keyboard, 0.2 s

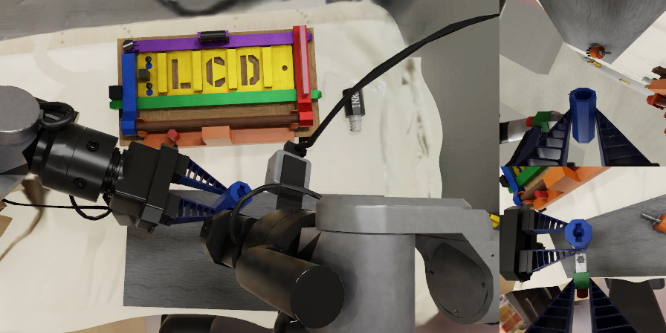R -8 570 -40, -32 94 10, 89 33 -30, 20. L -21 618 8, 90 31 -29, 12 47 87, 32. Camera 749, 3 100 10, 100 -3 0

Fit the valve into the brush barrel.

R> a1 f1 s1 i1 e1 l1 x20 L> x32
